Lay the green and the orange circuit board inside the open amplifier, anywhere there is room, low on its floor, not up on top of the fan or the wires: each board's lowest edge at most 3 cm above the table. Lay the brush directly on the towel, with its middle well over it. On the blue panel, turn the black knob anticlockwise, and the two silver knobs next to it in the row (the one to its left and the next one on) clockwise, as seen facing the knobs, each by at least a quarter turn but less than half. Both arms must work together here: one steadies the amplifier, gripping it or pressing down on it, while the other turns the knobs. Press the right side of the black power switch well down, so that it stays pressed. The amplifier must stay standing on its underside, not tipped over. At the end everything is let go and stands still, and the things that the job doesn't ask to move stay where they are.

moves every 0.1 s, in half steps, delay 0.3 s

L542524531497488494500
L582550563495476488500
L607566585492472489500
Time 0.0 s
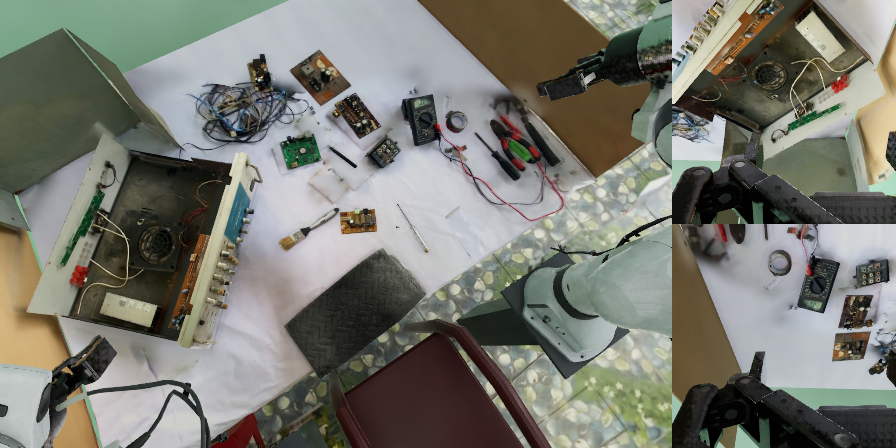C573 R598645362475587542416502446088e665602226 L412643247474586544415502447088e501603124

L597560582494472490500
L597556578493472487500
L601556580493472487500
L598558581493472487500
L598558581493472487500
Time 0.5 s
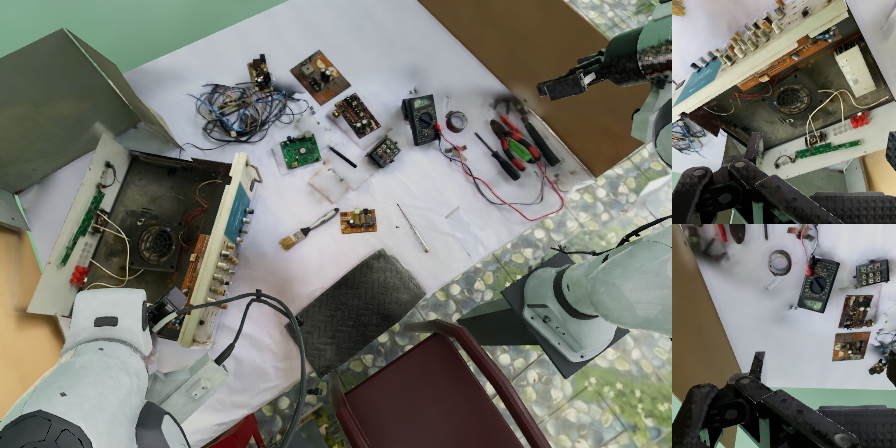C573 R598645362475587542416502446088e665602226 L433656262475591534429506430088e501596132

L598558581493472487500
L596556580493472487500
L596558580493472487500
L598558581493472487500
L597558582493472487500
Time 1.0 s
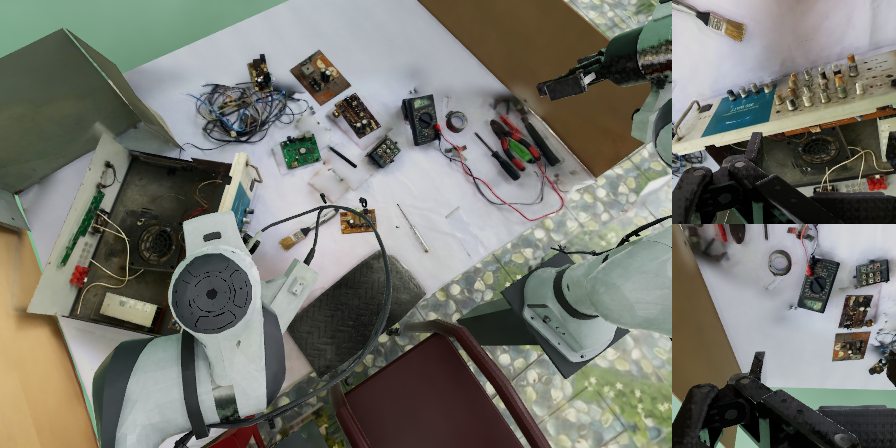C573 R598645362475587542416502446088e665602226 L460672282479595522451509413088e497583154

L595558581492472489500
L598560581492472489500
L598560581493472487500
L597558582493472487500
L595558581493474487500
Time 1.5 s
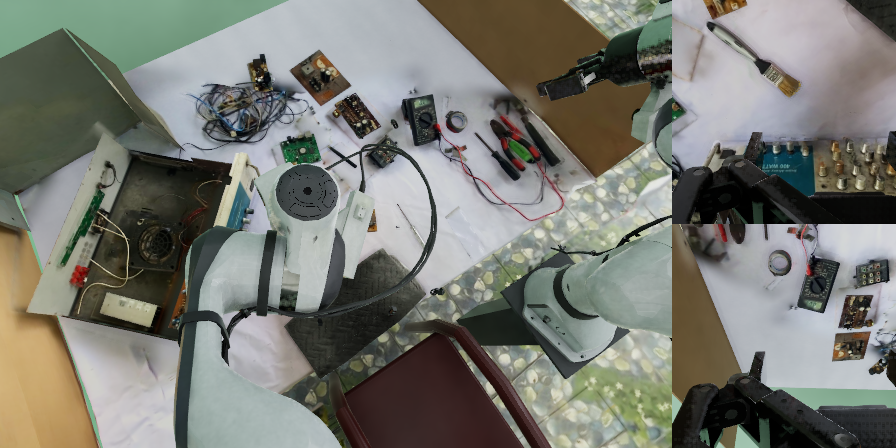C573 R598645362475587542416502446088e665602226 L486687302486598511476508403088e486578185

L596564580492474489500
L596564575493474492500
L568572556496480495500
L540584539497488496500
L511594517
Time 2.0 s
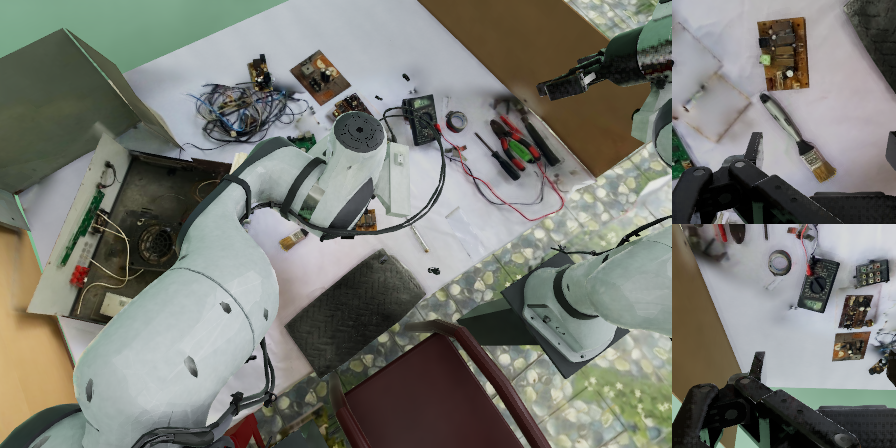C573 R598645362475587542416502446088e665602226 L511704322498600502502503400088e461590222

L504594509
L502556501
L504514502
L499490502
L501496498
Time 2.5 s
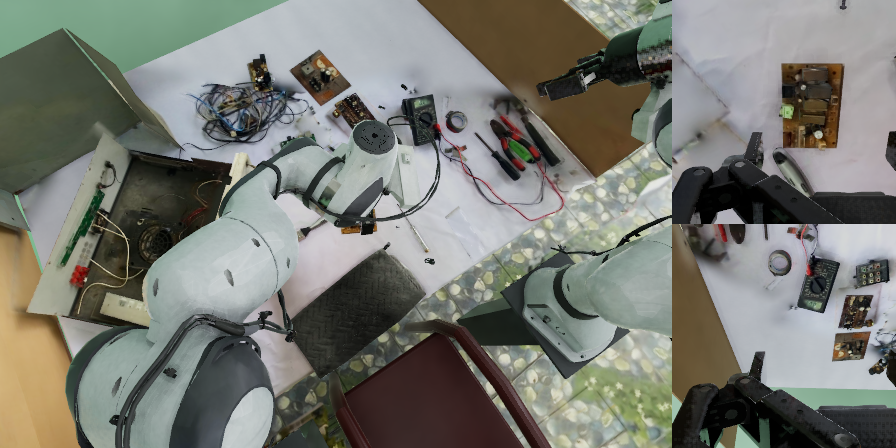C573 R598645362475587542416502446088e665602226 L519726328500600500510500400088e463603239

L502504496
hold
hold
hold
L500528500500500500489
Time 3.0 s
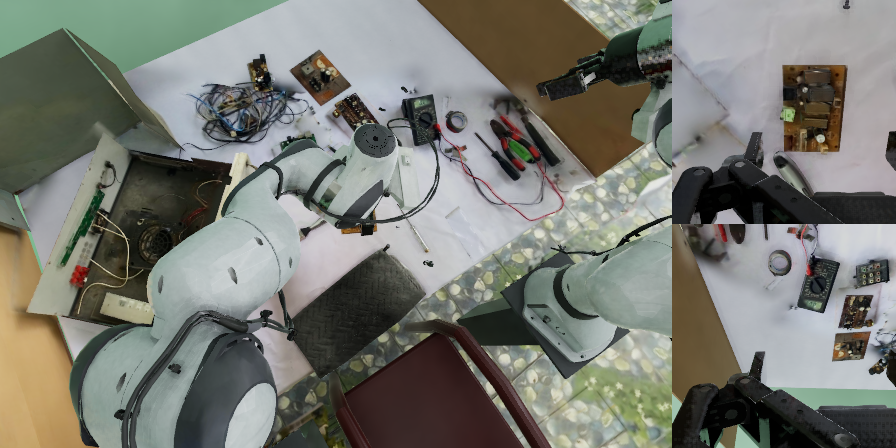C573 R598645362475587542416502446088e665602226 L519726328500600501510501400088e463604239

L498554499500500500489
L498574499500500500492
L497570501
L495544504
L498526504
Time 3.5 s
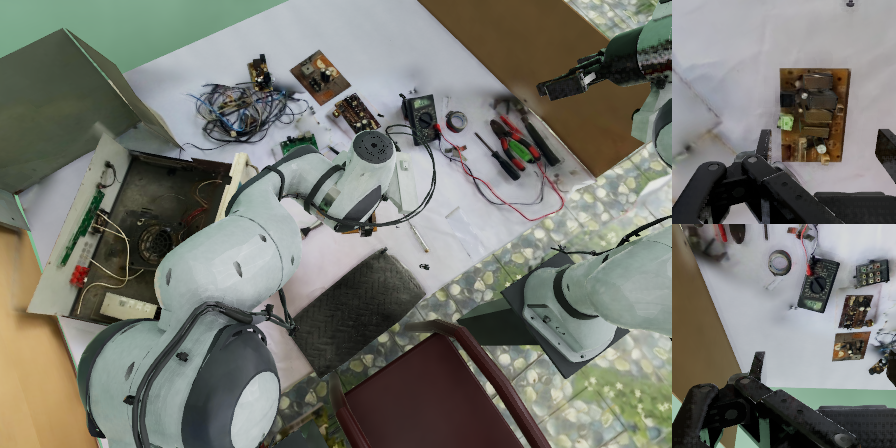C573 R598645362475587542416502446088e665602226 L519733327500600500510500400077e463606241

L498514504
L499516502
L501512503502500501460
L500504504502500501460
L498498504500500500460
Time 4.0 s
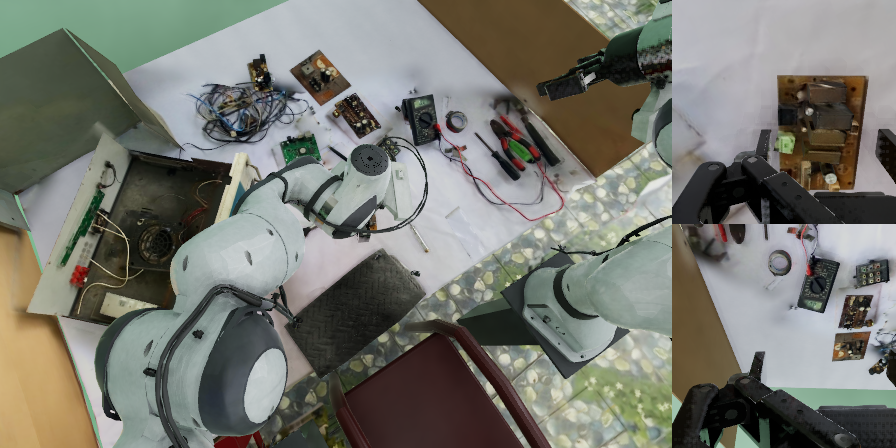C573 R598645362475587542416502446088e665602226 L518743327500600500510500400077e464611245

L498500499499500502460
L499502497499500502460
L499502497499500502460
L499502497500500500460
L499502497
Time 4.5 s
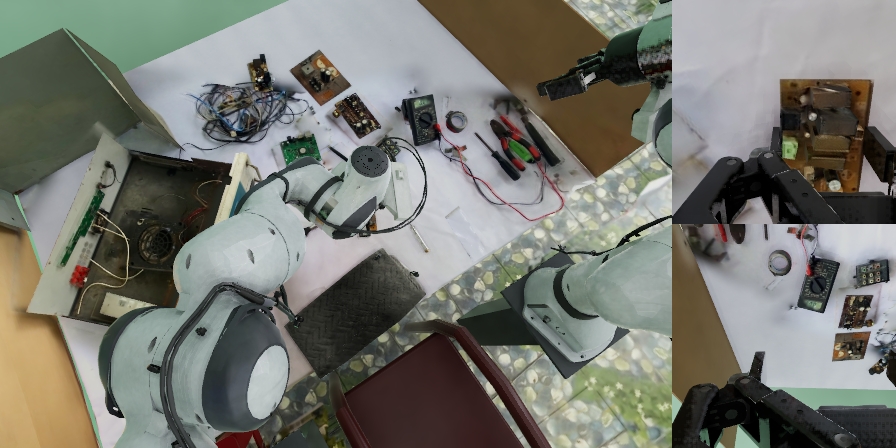C573 R598645362475587542416502446088e665602226 L518744328500600501510501401061e465612246

L499502497
L499502497
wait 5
L498470499
L498438499
L499410502
L500408500
L503450499
L500484500
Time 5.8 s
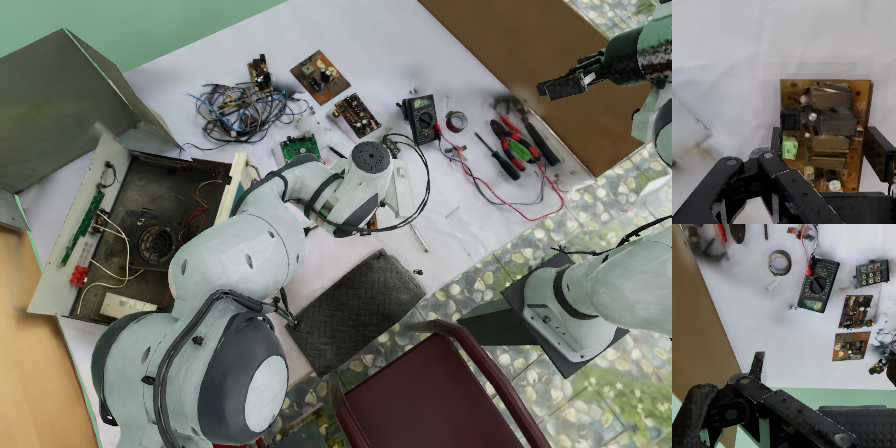C573 R598645362475587542416502446088e665602226 L518737328499600501510501401061e465609243

hold
L502498505
L503492508
L502492505
L501496503
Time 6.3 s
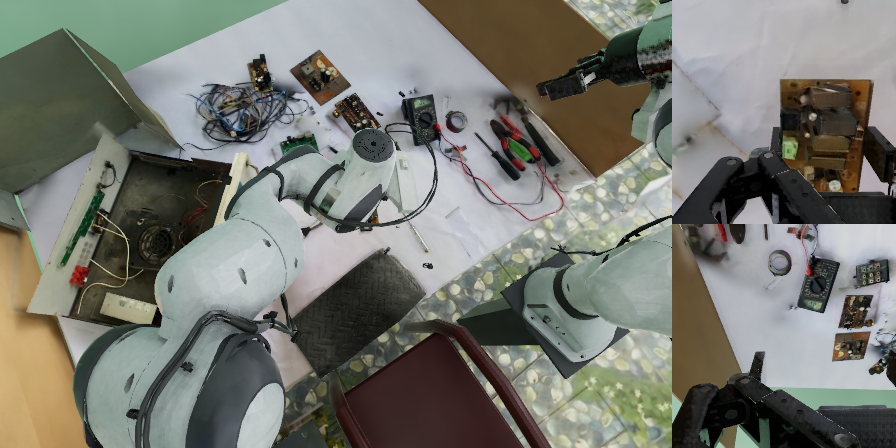C573 R598645362475587542416502446088e665602226 L518729327499600500510500401061e465603239

hold
hold
L453466507
L407432514
L376410516
L388418511
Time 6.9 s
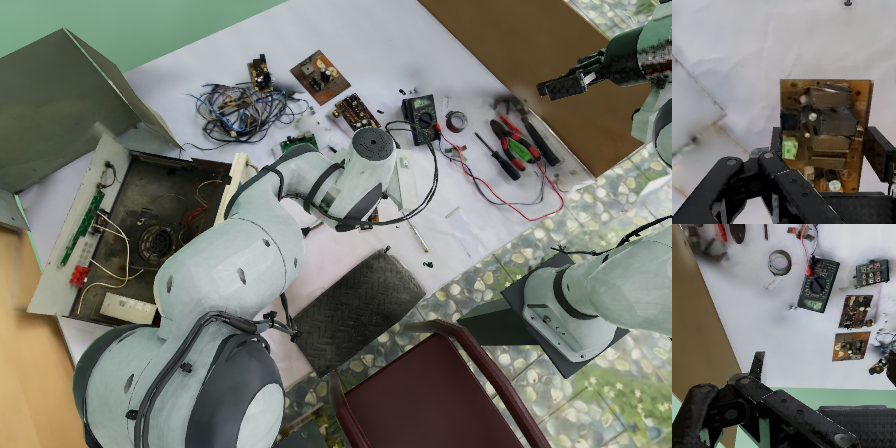C573 R598645362475587542416502446088e665602226 L517727328500600501510501401061e464602238

L400428513
L392426516
L383432516498502499490
L383442516498504499490
L377458519498506499490
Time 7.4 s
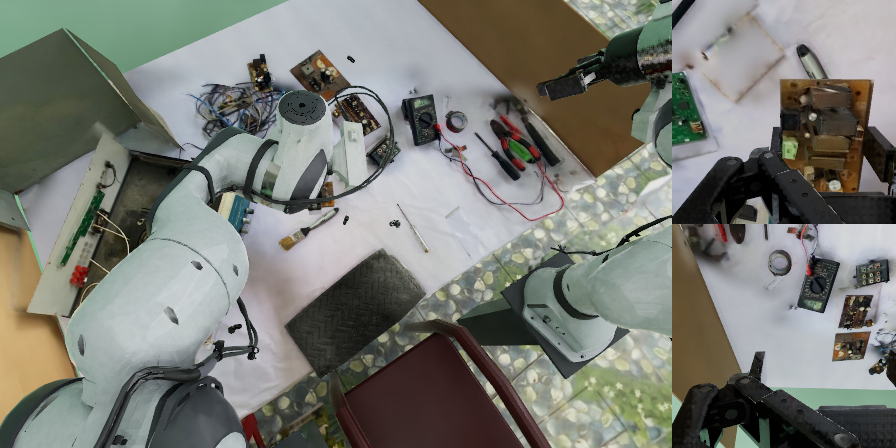C573 R598645362475587542416502446088e665602226 L488707333499600501510501401061e457594227

L372468521500508500490
L369486522500510500490
L370496524501512498490
L369502526499512497490
L367500525498512499490
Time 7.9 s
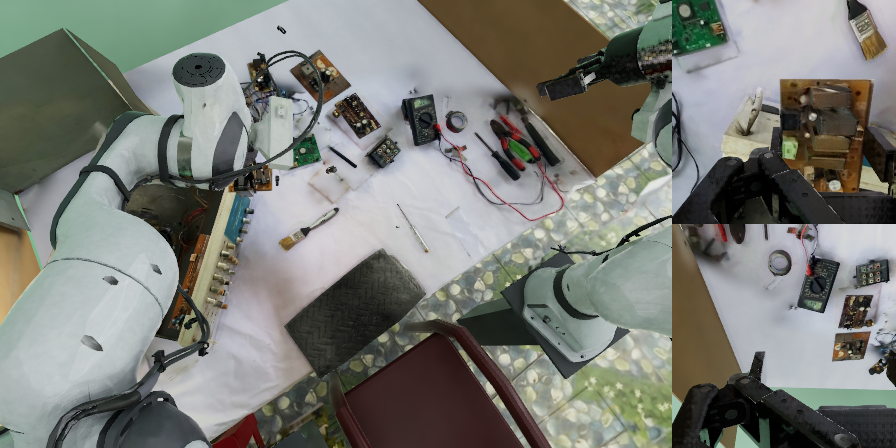C573 R598645362475587542416502446088e665602226 L454694337499600501505501400061e451592223

R454528485499482493462 L367500525497512501490
R408554468498462487462 L369500526500512500490
R378572461494454486465 L365500524500512500490
R386564467496456487474 L364500523500512500490
R392560468497458485483 L367504525499512502490
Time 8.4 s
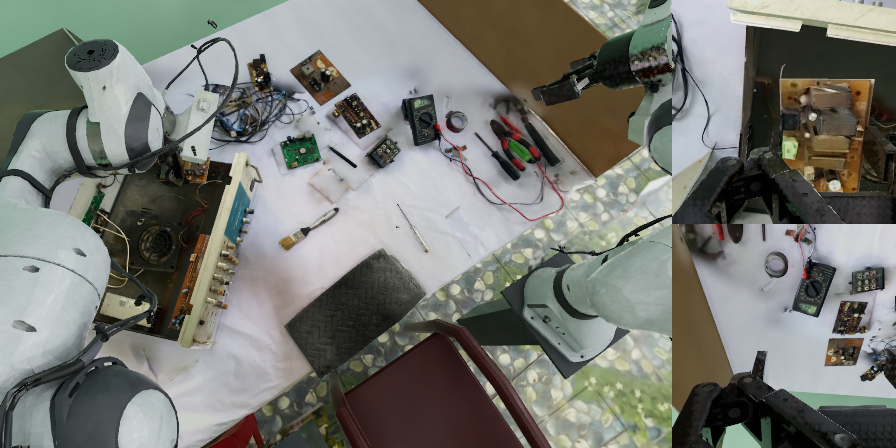C573 R593648359475589539422505438081e665601228 L420694342500600501494501400061e440600227

R388562464497458485492 L368506528500512500490
R388564464496456487500 L388536525498508499490
R387562466496456487500 L407564522498506499490
R389562467496456487500 L453594516
R389562467495456484500 L482598509
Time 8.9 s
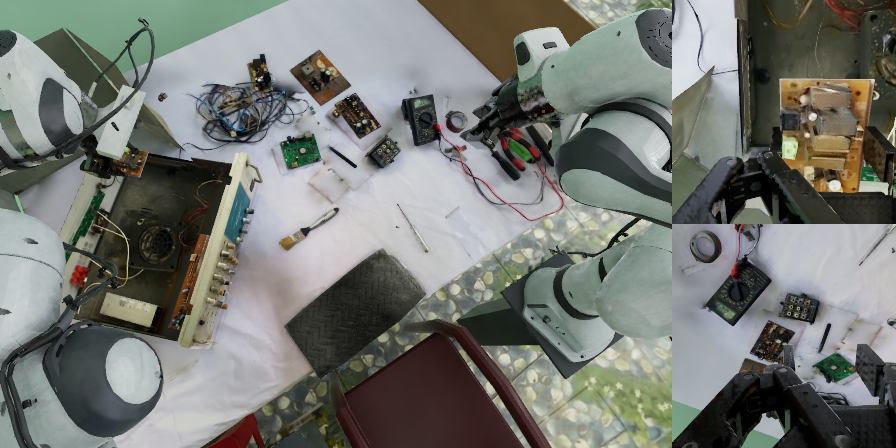C573 R567664350475593527451512414050e665588247 L388695347500600501484501401061e430615235

R389562467494456486500 L498598504
R389562467496458487500 L497602501
R387562466496458487500 L498608504
R390564465497456485500 L498606504
R388562468495456484500 L500568504
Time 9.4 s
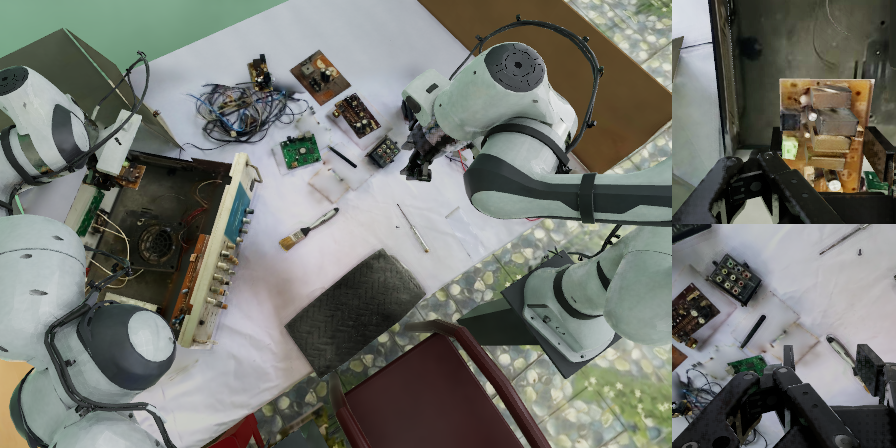C573 R535683339481597512496512401050e641576273 L376720349501600500481501402061e426635242

R391562468495458484500 L497534505
R389560467497458485500 L496512503
R389562467498456483500 L497522501
R410572473498464486500 L501522503499502502514
R428582483497474489500 L500508504501502503514
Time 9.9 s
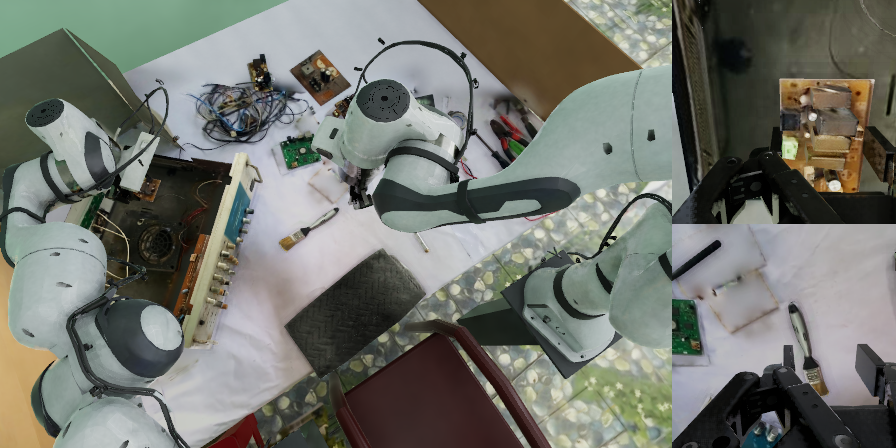C573 R507700329492600503537506407050e612580289 L375738349501600501481501402061e425644244

R500500500500500500500 L500500500500500500514
R500500500500500500500 L500500500500500500508
R508490497
R486534488
R491516504
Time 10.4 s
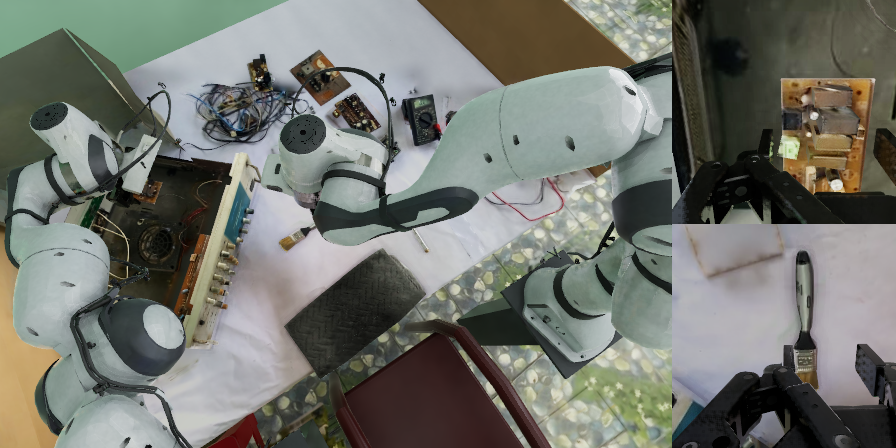C573 R492712325499600500556501417050e591591298 L375741349501600501481501402075e425645244

R502486505
R505496496
R499514497
R496508503
hold
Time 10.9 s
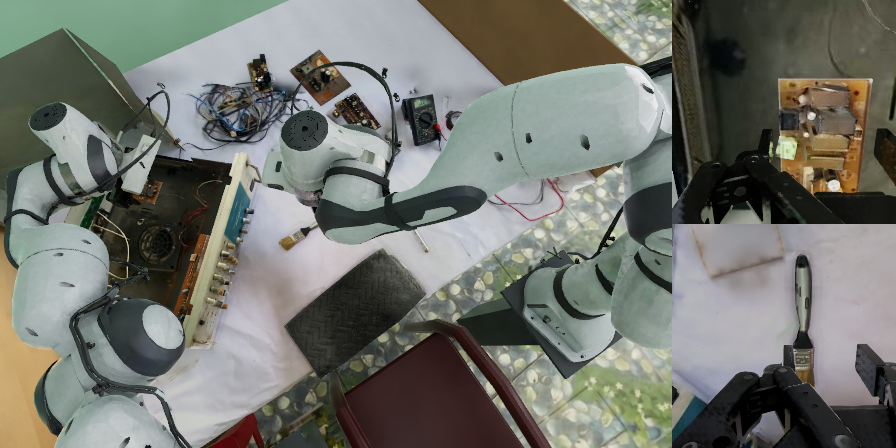C573 R491713324500600500557500418050e593589297 L375741349501600501481501402075e425645244

hold
hold
hold
hold
R497530501 L500476500
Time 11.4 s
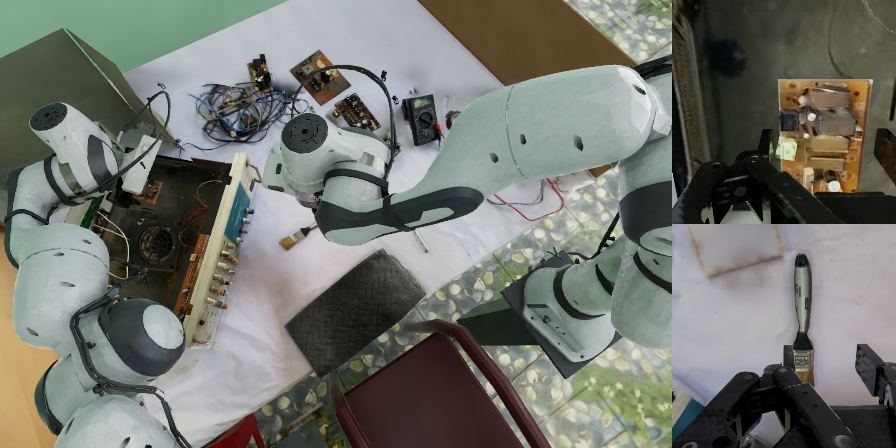C573 R491714324500600500557500418050e592590297 L375741349501600500481501402075e425645244

R496560500 L500454500
R490580502 L501412498
R489574503502498501500 L503390495
R488566505 L501378494
R489568503 L503382495
R491560504 L505386491498504499500
R492546503500498500500 L507384486498508499500
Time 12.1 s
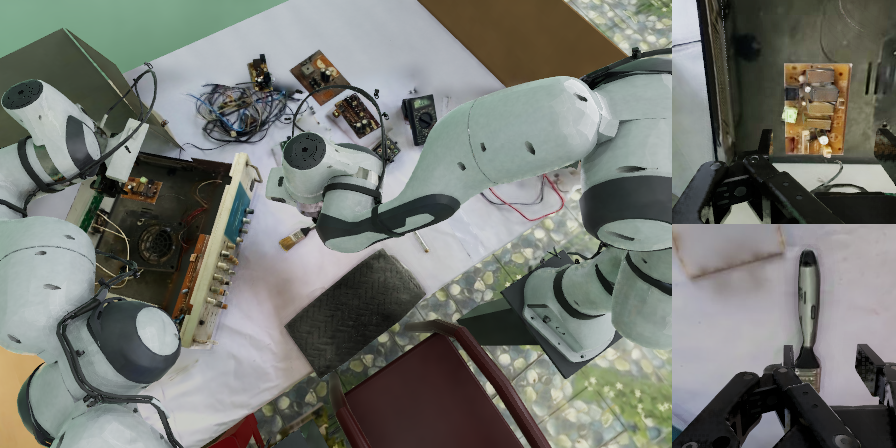C573 R490729324500600500558500419050e585596300 L375722350501600501481501402075e426636242

R495526502 L516392456500526500475
R496522503 L525406432500542500475
R498512504502500501460 L533438407501548498478
R498504504502500501460 L534458405501552498487
R497500501500500500460 L536472406500554500500
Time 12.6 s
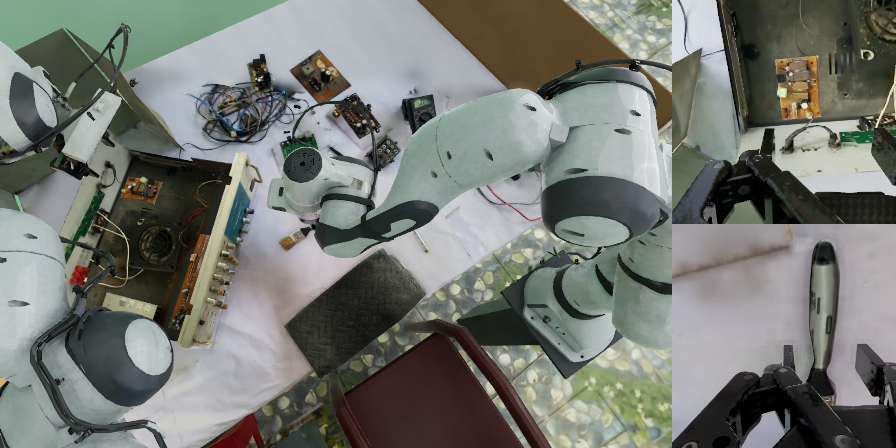C573 R489741324501600500559499419050e579603303 L377692345500600500468501405067e430621237

R498500499500500500462 L537468409502554501500
R500500500500502500471 L538464407502554501500
R500500500500502500480 L536466406500554500500
R500472500500500500483 L535468408500554500500
R500446500500500500483 L536466410502554501500
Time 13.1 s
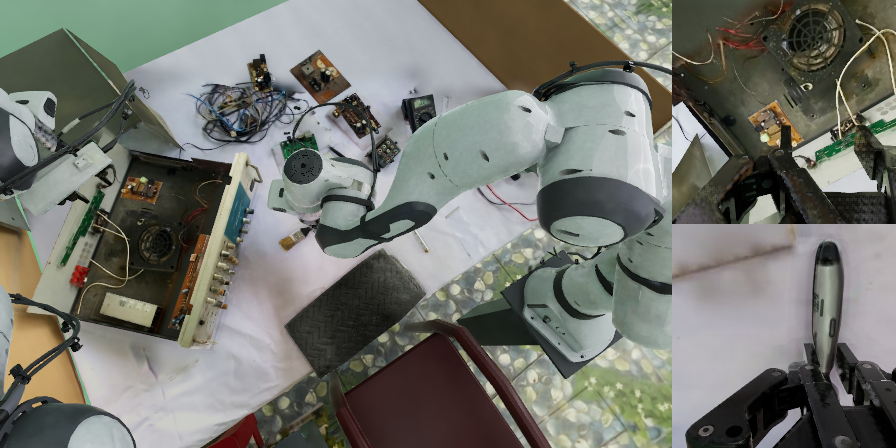C573 R489742324501600500559500419019e579603303 L385680322501600500427501432049e437594215

R501426498500500500483 L523482444502530501500
R504430497 L508498480500506500500
R504466497 L501510507
R503492499 L497506501
R501506498 L502498496
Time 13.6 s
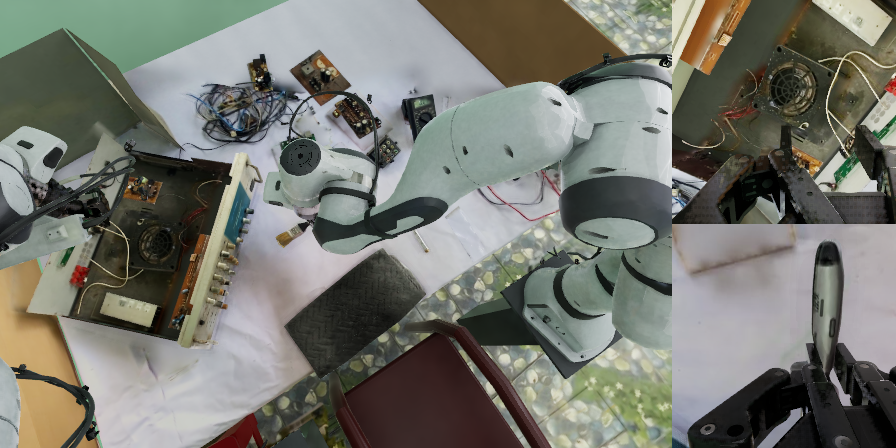C573 R488731325500600501559500419017e583599301 L392672303500600501407501464049e451581200

L503498495
hold
hold
hold
hold
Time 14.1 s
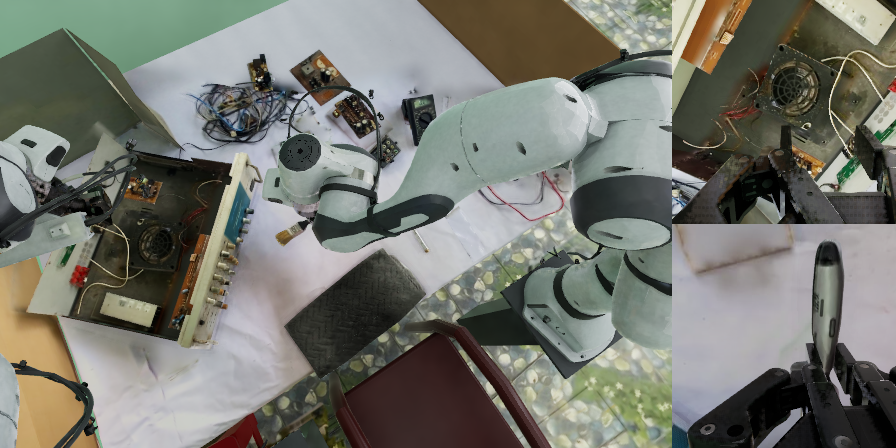C573 R489729325500600500559500419017e585597301 L392673303501600501407501464049e450581201

hold
R525498457
R550496413
R564492387
R559490396
R556494405
R556496401500498500490
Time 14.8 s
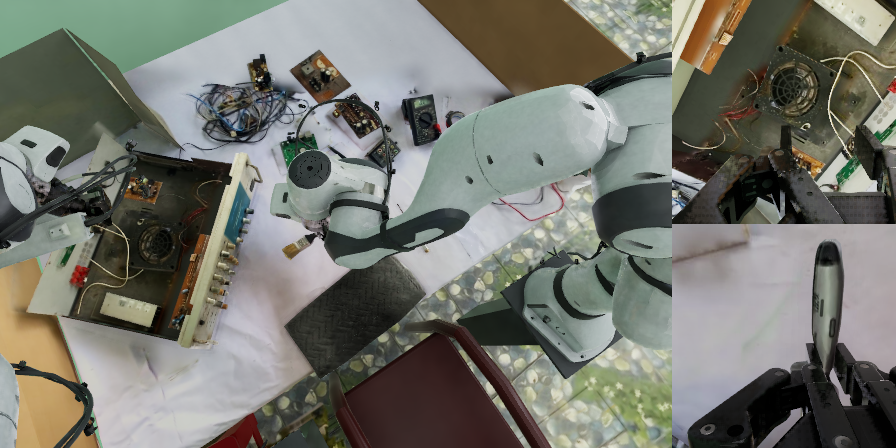C573 R495728313501600500559499419017e588593297 L392673303501600500407501464049e450581201

R558494397
R557492399
R547512419
R537532434
R515552472
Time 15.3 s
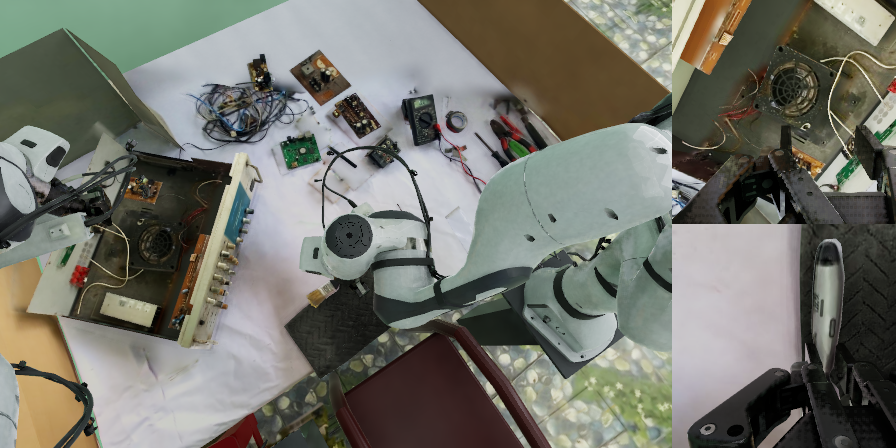C573 R508727289501600500560499420017e598585287 L392673303501600500407501464049e450581201

R501558494
R495544506
R495530502
R495508497501500503531
R496502500502500501531
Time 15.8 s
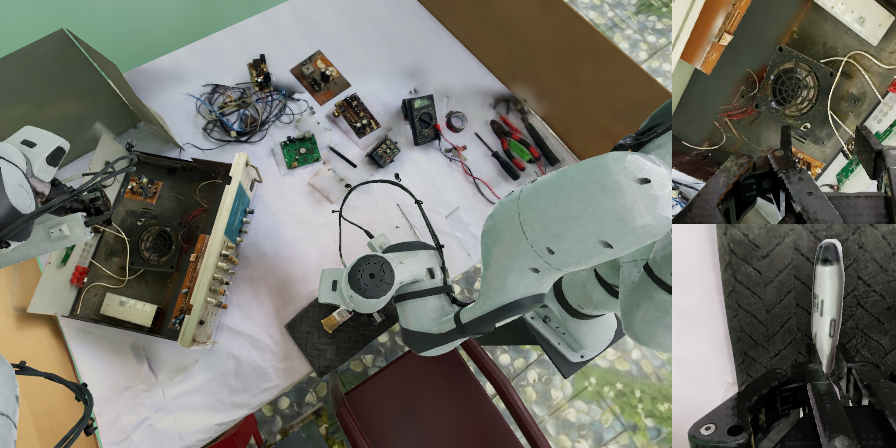C573 R517736275501600500560499420017e596585284 L392673303501600500407501464049e450581201

R499502502502500501531
R499502502500500500522
R498502499500500500514
R497502501500500500505
hold
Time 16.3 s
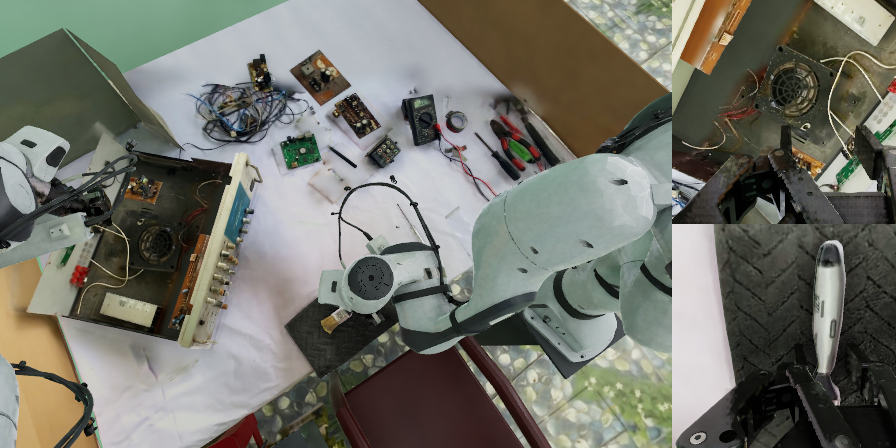C573 R516738275501600500560500420038e593587285 L392673303501600500407501464049e450581201

hold
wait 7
R500456500
R500414500
R496392525500502500492
R492408550498504499492
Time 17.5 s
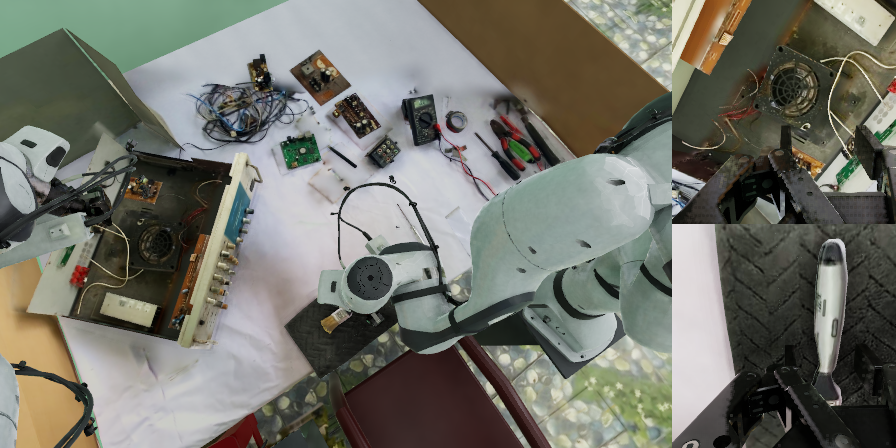C573 R516738275500600500560500420048e594587285 L392673303501600500407501464049e450581201

R473458594496508498494
R461482617497510496500
R454494627499510497500
R453492624498508499500
R455488621498510499500
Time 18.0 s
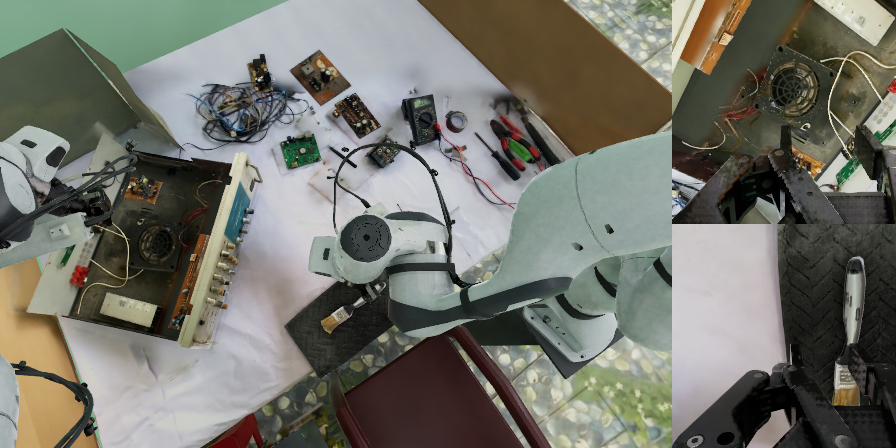C573 R511718289500600500556500417039e606581285 L392673303501600500407501464049e450581201

R458490623498510499500
R455490621498510499500
R455488621498510499500
R454488623496508498500
R454490623496508498500
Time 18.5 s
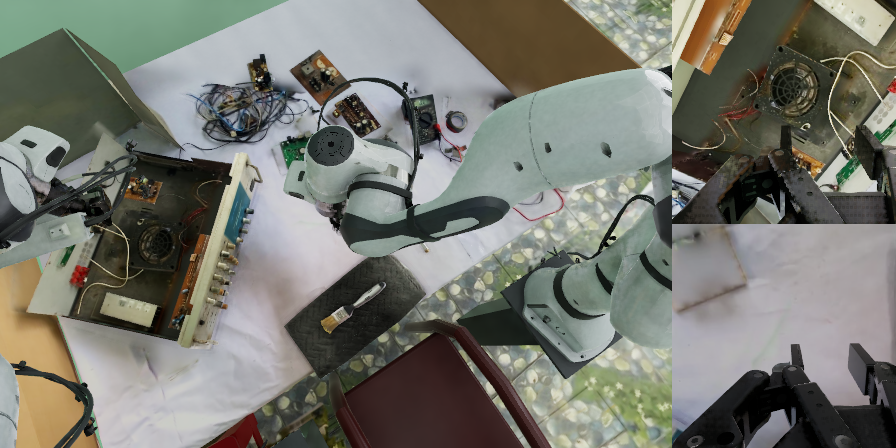C573 R500716323500600499547499412039e597587296 L392673303501600500407501464049e450581201

R452490622496510498500
R452488622498510499500
R452488622496510498500
R454488623496510498500
R457510608496508498500
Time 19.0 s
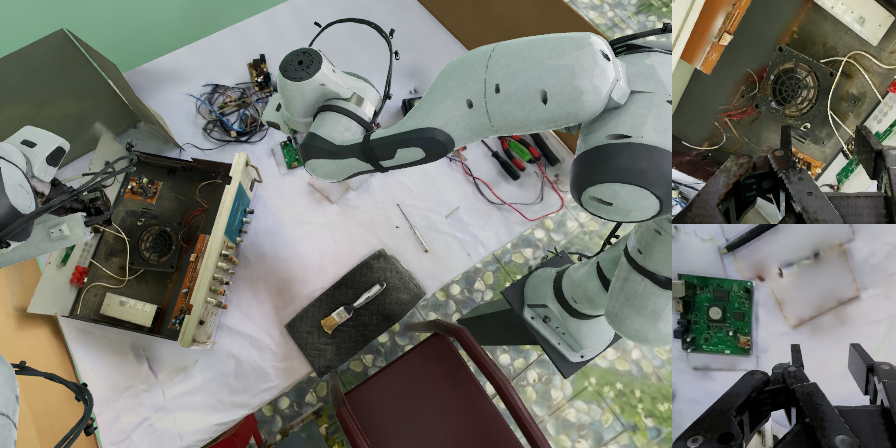C573 R488714356501600499539499408039e587599309 L392673303501600500407501464049e450581201

R460530594497508501500
R475566548
R490582515
R499550493
R496510498
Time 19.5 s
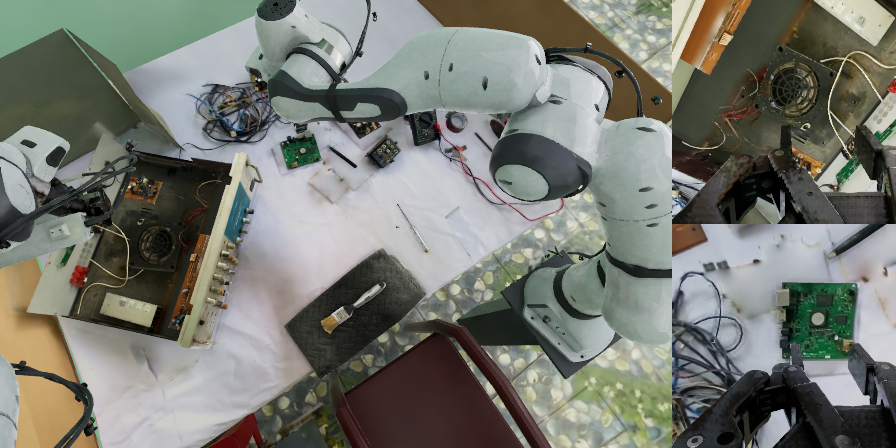C573 R479718384501600498530498405039e577619322 L392673303501600500407501464049e450581201

R502484501
R501492498
hold
hold
hold
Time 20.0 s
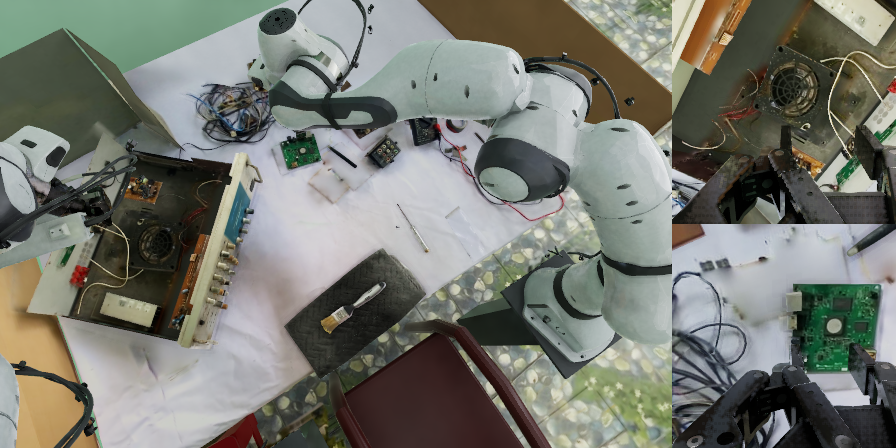C573 R478726385501600498530497405039e574625324 L392673303501600500407501464049e450581201

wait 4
R499524502
R497548505
R491566509500502500500
R489562512500504500500
R490544511
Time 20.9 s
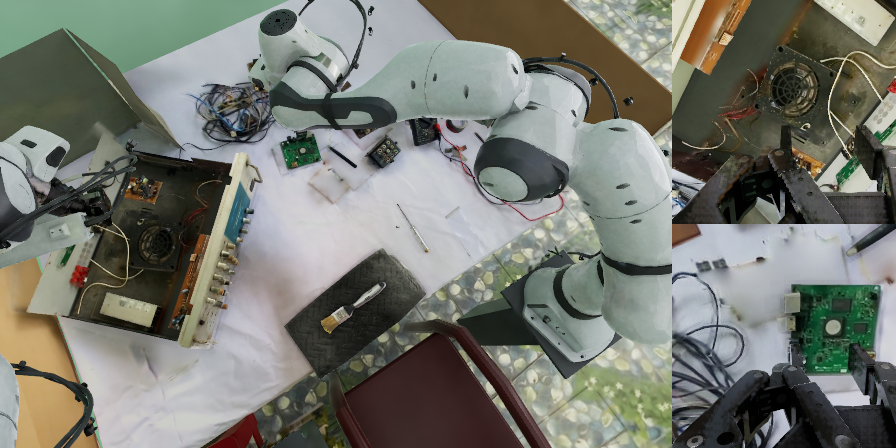C573 R478729385501600497530497405039e574627324 L392673303501600500407501464049e450581201

R494534508
R498520504
R499510502
R499506502
R499508502
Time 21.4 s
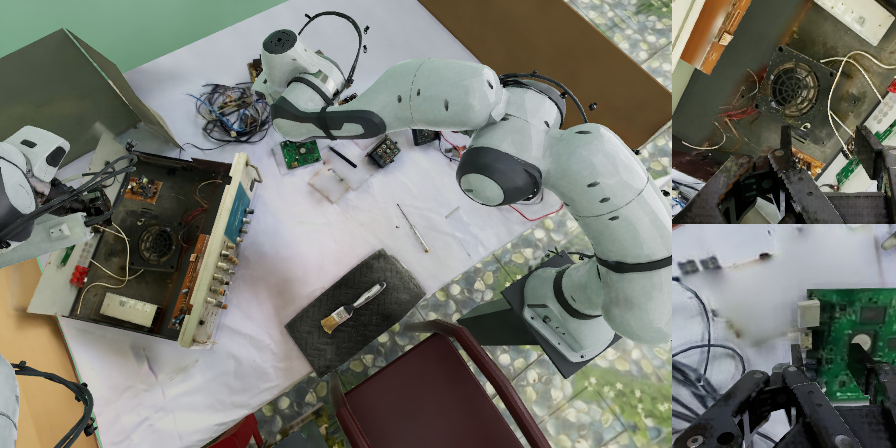C573 R477742386501600496529496404039e572637326 L392673303501600500407501464049e450581201

R498512504
R498512504
R498506504
R501506503
R501506503
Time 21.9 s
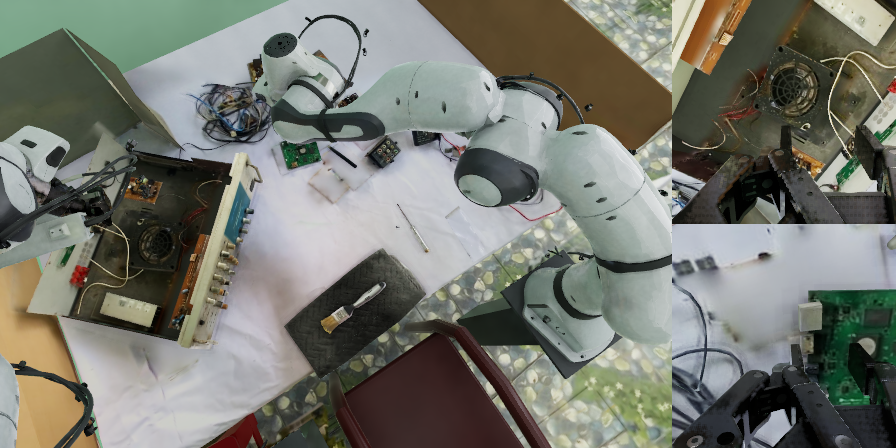C573 R476743386501600496529496404039e571638326 L392673303501600500407501464049e450581201

R501506503
R501506503
R501506503
R501506503
R501506503
R501506503
R501506503
R501506503
R501506503
R501506503
R504502493503504499500
R507498483503508499500
R512500468500516500500
R517500459500524500500
R518500462500526500500
R514500460500526500500
